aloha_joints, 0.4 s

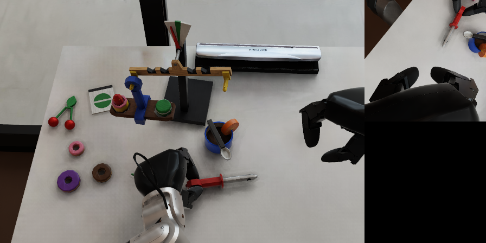R joints -36 -81 46 10 9 -18 15, 281 -223 119, -23 35 -91, 83 56 0, 19, tips -13 65 124, -12 92 122, -48 37 56. L joints -23 1 -54 -5 41 78 5, 269 -25 12, 7 -61 -79, 100 10 1, 9, tips 19 77 119, 23 93 124, 51 42 48. Camera -3 -26 708, 50 2 -87, -2 -100 -4
[-0.405, 0.023, -0.942, -0.089, 0.710, 1.364, 0.095, 0.09, 0.019, 0.077, 0.119, 0.023, 0.093, 0.124, 0.051, 0.042, 0.048, -0.624, -1.421, 0.810, 0.167, 0.149, -0.322, 0.258, 0.20, -0.013, 0.065, 0.124, -0.012, 0.092, 0.122, -0.048, 0.037, 0.056]

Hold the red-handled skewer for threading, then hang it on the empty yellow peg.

[-0.456, 0.029, -0.950, -0.104, 0.711, 1.408, 0.051, 0.00, 0.019, 0.077, 0.119, 0.023, 0.093, 0.124, 0.051, 0.043, 0.048, -0.619, -1.410, 0.805, 0.186, 0.189, -0.371, 0.271, 0.31, -0.013, 0.065, 0.124, -0.013, 0.092, 0.122, -0.048, 0.037, 0.056]
